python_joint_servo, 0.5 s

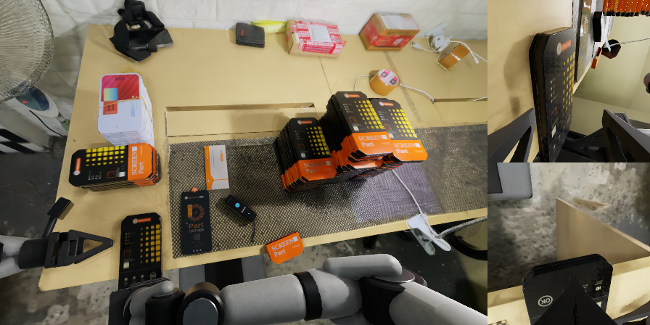R joints -17 13 -85 -106 -77 -4 -70, 165 211 38, 0 34 -94, -3 94 34, 0. L joints 4 66 -10 -88 51 60 -81, 284 288 42, 2 -94 -34, 1 -34 94, 59. Camera 264 40 583, 34 -17 -93, -12 -98 14
right.servo_j([-0.298, 0.225, -1.488, -1.858, -1.339, -0.062, -1.225])
right.gripper.move(0.000)
left.servo_j([0.064, 1.147, -0.183, -1.534, 0.890, 1.051, -1.410])
left.gripper.move(0.059)

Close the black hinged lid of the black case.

right.servo_j([-0.277, 0.200, -1.486, -1.804, -1.355, -0.062, -1.199])
left.servo_j([0.059, 1.127, -0.185, -1.534, 0.887, 1.064, -1.393])
left.gripper.move(0.060)
